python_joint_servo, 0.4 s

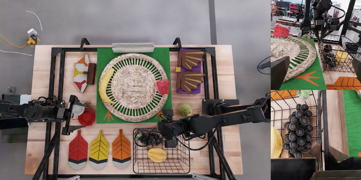R joints 15 82 49 -28 -3 18, -95 -135 104, -18 46 -87, 98 0 -20, 2. L joints -6 0 1 -2 0 -9, -28 219 194, -11 -99 -3, -98 11 15, 80. Camera -2 -3 920, 13 -1 -99, 0 -100 1
right.servo_j([0.258, 1.424, 0.851, -0.481, -0.046, 0.321])
right.gripper.move(0.002)
left.servo_j([-0.103, -0.002, 0.021, -0.038, 0.005, -0.154])
left.gripper.move(0.080)

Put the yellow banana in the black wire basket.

right.servo_j([0.254, 1.417, 0.839, -0.466, -0.054, 0.321])
right.gripper.move(0.027)
